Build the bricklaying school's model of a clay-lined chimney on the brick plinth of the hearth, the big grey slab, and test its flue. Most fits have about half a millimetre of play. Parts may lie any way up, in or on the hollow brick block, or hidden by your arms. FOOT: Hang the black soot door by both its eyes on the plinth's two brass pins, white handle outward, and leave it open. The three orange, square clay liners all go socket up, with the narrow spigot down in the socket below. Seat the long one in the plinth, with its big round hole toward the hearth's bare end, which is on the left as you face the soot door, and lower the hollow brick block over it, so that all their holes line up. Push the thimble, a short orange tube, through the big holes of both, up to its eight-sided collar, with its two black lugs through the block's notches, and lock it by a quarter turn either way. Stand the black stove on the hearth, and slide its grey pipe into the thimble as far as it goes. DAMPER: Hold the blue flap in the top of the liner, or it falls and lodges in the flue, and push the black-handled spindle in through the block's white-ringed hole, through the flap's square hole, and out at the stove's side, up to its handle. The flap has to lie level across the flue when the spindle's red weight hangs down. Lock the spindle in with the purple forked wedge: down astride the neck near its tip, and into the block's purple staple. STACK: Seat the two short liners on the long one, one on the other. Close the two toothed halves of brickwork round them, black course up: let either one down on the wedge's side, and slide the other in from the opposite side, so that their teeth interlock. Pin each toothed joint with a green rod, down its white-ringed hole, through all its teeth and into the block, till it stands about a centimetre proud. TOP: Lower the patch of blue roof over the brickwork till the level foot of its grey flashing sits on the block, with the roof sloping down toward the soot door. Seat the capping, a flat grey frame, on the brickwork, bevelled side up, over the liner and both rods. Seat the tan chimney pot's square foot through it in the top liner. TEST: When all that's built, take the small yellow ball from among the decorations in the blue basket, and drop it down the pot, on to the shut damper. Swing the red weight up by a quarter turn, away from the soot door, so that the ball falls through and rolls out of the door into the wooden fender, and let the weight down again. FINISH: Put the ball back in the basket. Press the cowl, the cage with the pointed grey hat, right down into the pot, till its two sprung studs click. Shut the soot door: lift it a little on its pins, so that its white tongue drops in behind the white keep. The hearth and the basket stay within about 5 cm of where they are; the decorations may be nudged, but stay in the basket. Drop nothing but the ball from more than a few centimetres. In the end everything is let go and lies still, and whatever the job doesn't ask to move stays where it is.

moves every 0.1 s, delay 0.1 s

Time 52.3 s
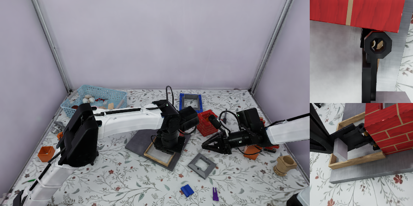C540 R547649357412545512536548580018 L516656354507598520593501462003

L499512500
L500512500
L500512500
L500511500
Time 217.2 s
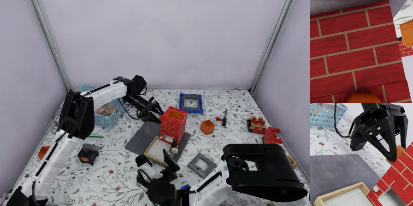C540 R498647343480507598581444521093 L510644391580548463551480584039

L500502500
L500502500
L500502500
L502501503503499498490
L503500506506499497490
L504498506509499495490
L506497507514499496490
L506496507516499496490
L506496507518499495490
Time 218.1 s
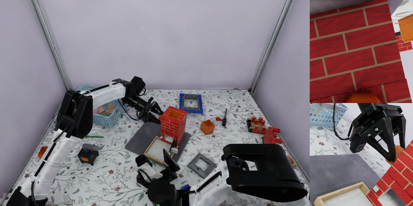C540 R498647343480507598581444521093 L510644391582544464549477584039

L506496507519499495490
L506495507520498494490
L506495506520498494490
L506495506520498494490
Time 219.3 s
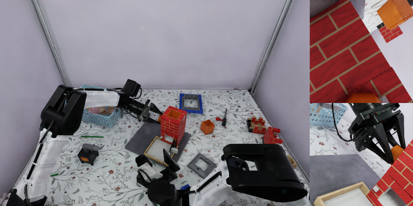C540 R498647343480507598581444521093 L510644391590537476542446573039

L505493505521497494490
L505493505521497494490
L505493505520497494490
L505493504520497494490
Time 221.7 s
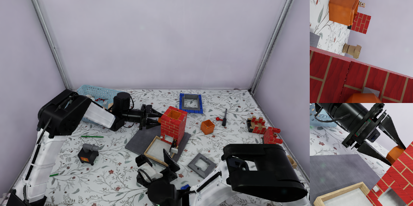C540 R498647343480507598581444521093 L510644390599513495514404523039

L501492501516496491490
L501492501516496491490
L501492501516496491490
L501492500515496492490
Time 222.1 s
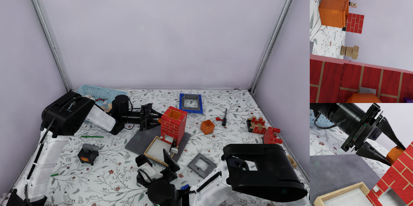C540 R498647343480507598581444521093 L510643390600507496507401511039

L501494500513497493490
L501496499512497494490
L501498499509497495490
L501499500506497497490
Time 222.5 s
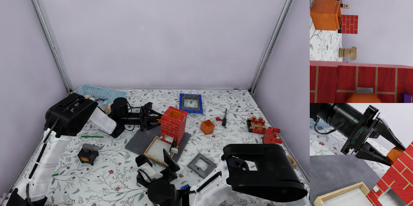C540 R498647343480507598581444521093 L509643390600502497502400502039

L501500500504497498490
L501499500503497499490
L501500500502497499490
L501499500502497499490
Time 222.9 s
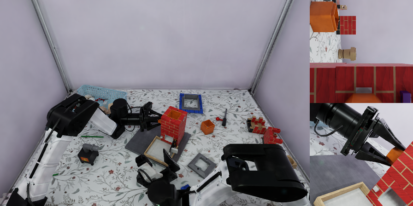C540 R498647343480507598581444521093 L509643390600500497500400499039

L501500500502497499490
L501499500501497500490
hold
hold
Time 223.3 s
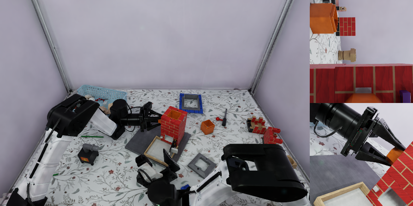C540 R498647343480507598581444521093 L509643390600500498500400498039

hold
hold
hold
hold
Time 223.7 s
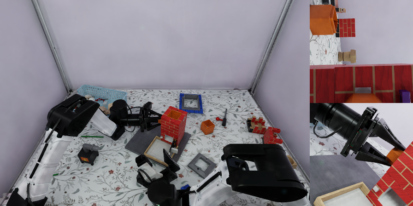C540 R498647343480507598581444521093 L509643390600499499499400497039

L501500500499500501514
L501500500499500501510
L501500500499500500509
L498494501
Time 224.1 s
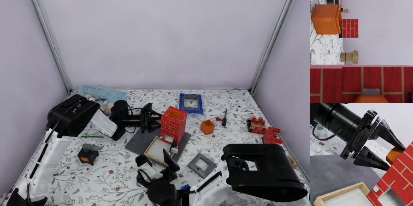C540 R498647343480507598581444521093 L510645389600501500501400499049

L496496501500502499500
L495497501
L492498502498502501504
L490498503497502501500
L487499502494502503512
L485499501493502504510
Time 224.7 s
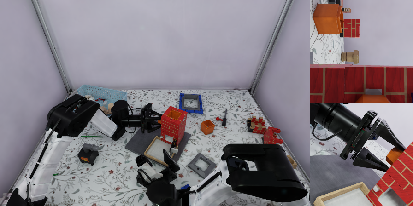C540 R498647343480507598581444521093 L510646389600502500502400500054

L484499500490501505512
L484498500489501505506
L484498500488501506506
L485498499487502506500
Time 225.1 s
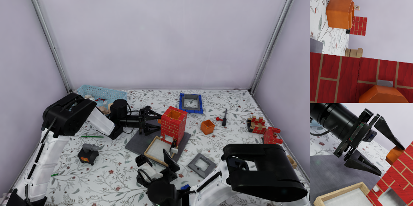C540 R498647343480507598581444521093 L508647389600508499508401510068

L484498499485502507500
L484498498484502508500
L483498498483501508500
L482498498482501509500
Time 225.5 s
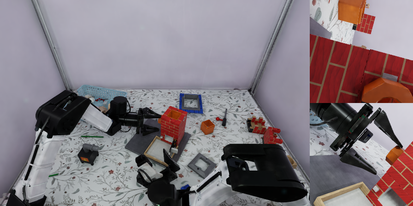C540 R498647343480507598581444521093 L506647388599516497516404523070

L481498498481501509500
L481498498480501510500
L481496498481501510500
L484489498484501510500
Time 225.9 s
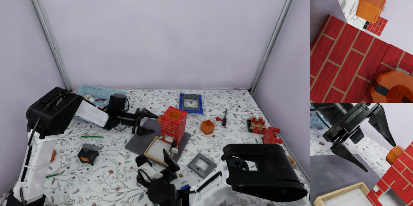C540 R498647343480507598581444521093 L502649387596526494526413541070

L485474499493502508500
L485463500500503507500
L481457498506503508500
L478456497510503509500
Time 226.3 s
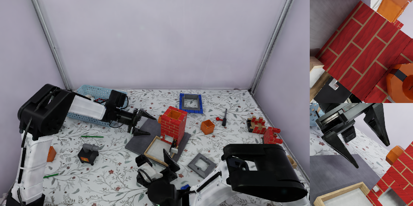C540 R498647343480507598581444521093 L498647384592537489537422550070

L473458493512503511507
L470459491514503512507
L466460489516503514506
L463461489518504515500
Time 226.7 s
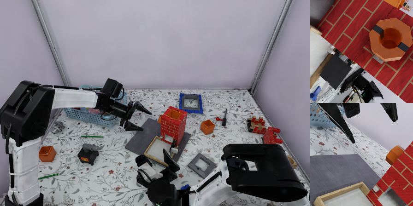C540 R498647343480507598581444521093 L491636380587549490548423541077

L460462489521504516500
L458464489523504517500
L457471488523504518505
L457475489524503518505
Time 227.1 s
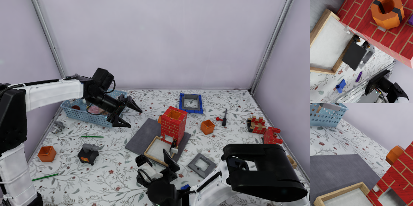C540 R498647343480507598581444521093 L481626374577564497563426524079

L457483490523503518506
L456491490523502518500
L455501488521502519500
L456507488521502519500
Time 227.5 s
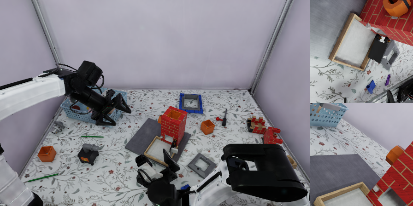C540 R498647343480507598581444521093 L469621368564576510576435506086

L458510490521502519500
L460512491521501518500
L462514492521501518505
L464514493521501517505
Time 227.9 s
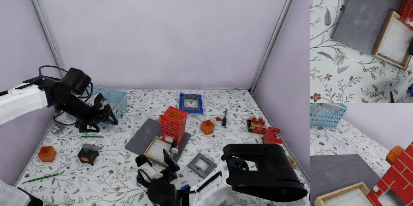C540 R498647343480507598581444521093 L456625360548585522588452494087

L467515496521501516500
L469515498521501515500
L471516499521501514500
L472516500520500514500
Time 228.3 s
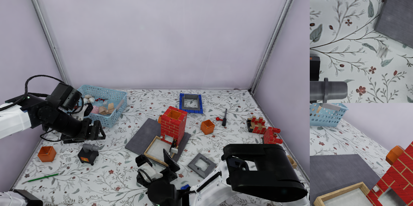C540 R498647343480507598581444521093 L444633353533588533594470485090

L474515500520500513500
L477514502519500512500
L485507507515499508500
L488505508513499506500
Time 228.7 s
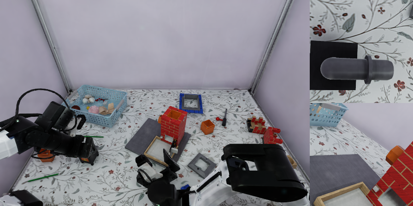C540 R498647343480507598581444521093 L435641347521587544597487479090

L491503509512499505500
L491506506511499505500
L495501507510499503500
L498499509509499501500
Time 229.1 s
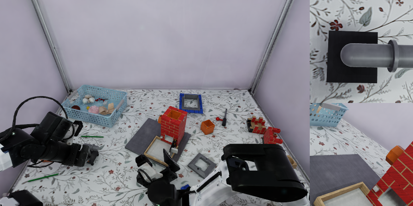C540 R498647343480507598581444521093 L431645344515586550597497477090

L499499509508499500500
L499501508507499500500
L500500507507499500500
L501499508507499499500
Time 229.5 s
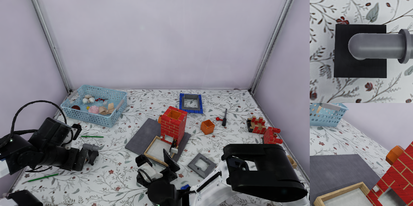C540 R498647343480507598581444521093 L429647343512584552597501476090

L502499507506499498500
L502499507506499498500
L503498508505499498500
L505496509505499498500
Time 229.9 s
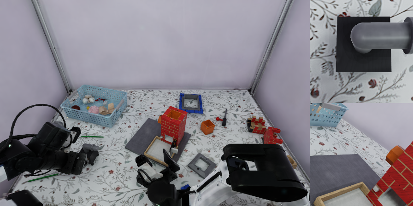C540 R498647343480507598581444521093 L428649342512584554597503475090

L505495511505498497500
L505494511505498497500
L504494511504498497500
L504494511504498497500
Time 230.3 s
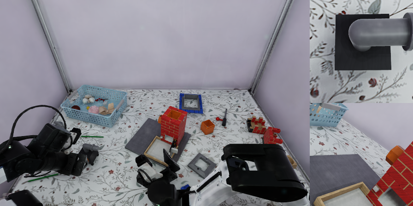C540 R498647343480507598581444521093 L428649341512583554597503474090

L504494510504498497500
L504495508503498497500
L502496506502499498500
L501498503
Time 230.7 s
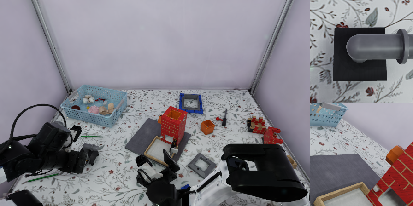C540 R498647343480507598581444521093 L429647344514581558597502475090

hold
hold
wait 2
L504498507503500498500
L508496515506501496500
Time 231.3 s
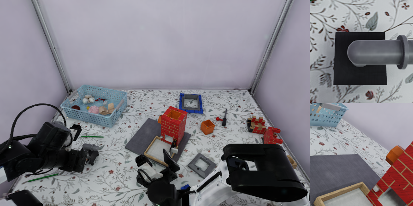C540 R498647343480507598581444521093 L430647344514580558597502475090

L509504521506501496500
L508513522504501497500
L507522520502502499500
L508523518502503499500
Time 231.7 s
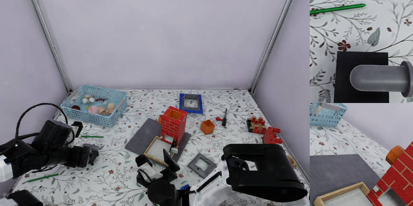C540 R498647343480507598581444521093 L430649350513578561598500478090

L509514514503503498500
L507511511503503498500
L506509508502503499500
L503514504
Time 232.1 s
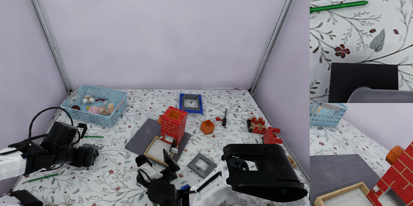C540 R498647343480507598581444521093 L431655354513578561598501479090

L502515501498503501500
L502511500499503500500
L502509499499503500500
L501509497498503501500
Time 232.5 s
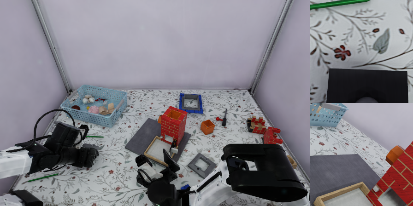C540 R498647343480507598581444521093 L431658355512579560598501479090

L500512495497503501500
L499513494496502502500
L500511494497502501500
L501508495497503501500
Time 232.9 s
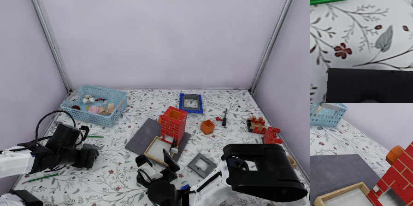C540 R498647343480507598581444521093 L431660355511580559598502479090

L501505496498503500500
L502505496498503500500
L502504496
L502504496
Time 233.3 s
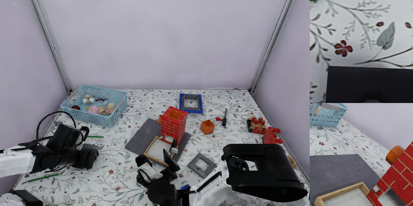C540 R498647343480507598581444521093 L430661355511581558598502479090

L502503496
L501503496
L501502498
L500501498
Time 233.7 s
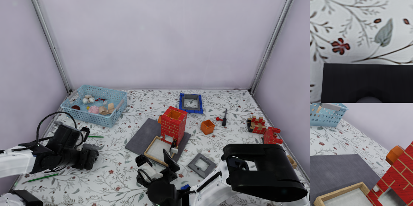C540 R498647343480507598581444521093 L431662354511581557597502477090

hold
hold
L500500500501500500460
L500499500501500500460
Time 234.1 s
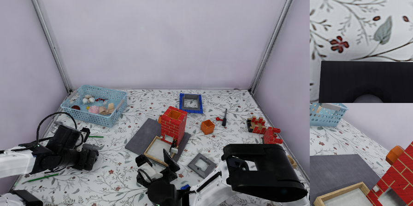C540 R498647343480507598581444521093 L431662354512582557597502477083

L500499500501500500465
L500498501501499500486
L500498501501499500487
L500498501501499500487
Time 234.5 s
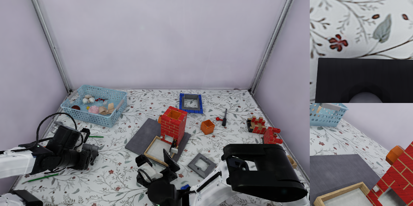C540 R498647343480507598581444521093 L431663353512582556597502476054

L500498502
L500498501
L499499502
L499499502
L499499502
L499499502
L499499501
L500499501
hold
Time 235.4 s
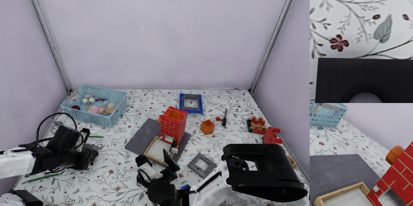C540 R498647343480507598581444521093 L431662354512582557597503476054

L498500497498500501490
L496500493495500502490
L496494492495500502490
L497487493495500502490
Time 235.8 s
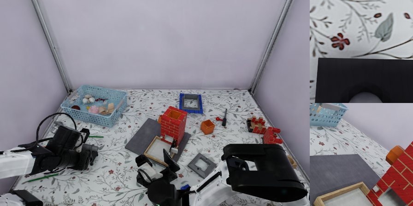C540 R498647343480507598581444521093 L430662353511582556597503477054

L504475501498501500490
L512464512502501498490
L522462522504503497490
L528465527504504497490
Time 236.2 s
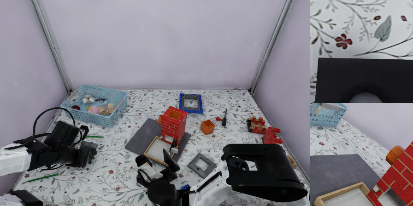C540 R498647343480507598581444521093 L431656354511582556597503477054

L528474525502504498490
L531482526500505499490
L534485527500505500490
L537485529500506500490
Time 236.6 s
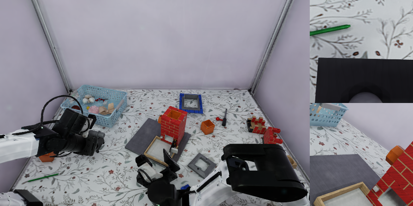C540 R498647343480507598581444521093 L439650361514581556596502473054

L539486531501506499490
L539486533502506498490
L538487532502506498490
L541488533502507498490
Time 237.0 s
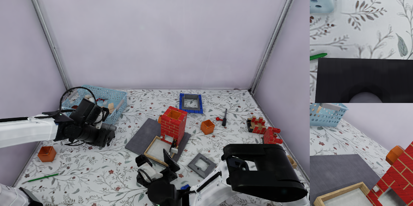C540 R498647343480507598581444521093 L449648369516583554595503467054

L543488533502508498490
L541489531502508498490
L542492531502508498490
L542494530501509498490
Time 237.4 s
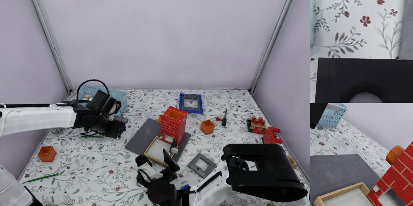C540 R498647343480507598581444521093 L459647378518583553593503464054

L540495528501509498490
L541497528501509498490
L541499528501509498490
L535499522500508498490
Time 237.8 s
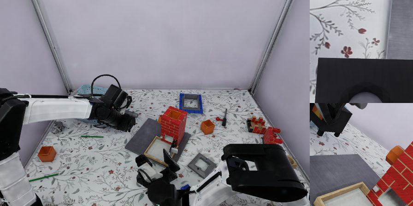C540 R498647343480507598581444521093 L470647387521582553592502460054

L535500522500508498490
L535501523501508498490
L537502524502508498490
L536505521502507498490
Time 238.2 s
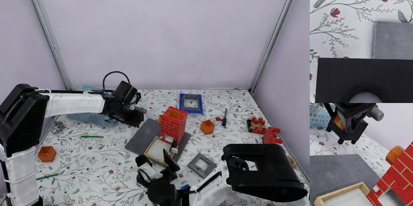C540 R498647343480507598581444521093 L478649394523582553590502457054

L529508512502506498490
L526507508502504497490
L523506504502504497490
L521505503503503497490
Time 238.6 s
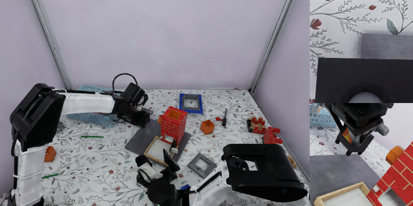C540 R498647343480507598581444521093 L485654397524582551589502454054

L519503504503503497490
L516502504503502497490
L513503503502501497490
L511504503
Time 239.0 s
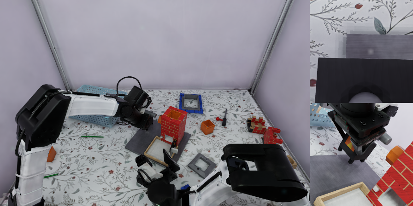C540 R498647343480507598581444521093 L488656396526582551588502452054

L510505502
L509507500501501499490
L507508499
L506507500
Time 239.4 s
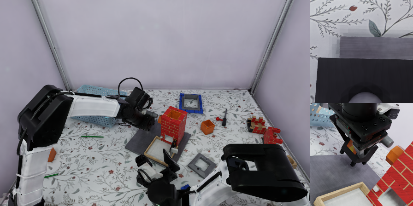C540 R498647343480507598581444521093 L490657396527581552588502452054

L504506500
L503506501
L503505501
L503505501
L503505501
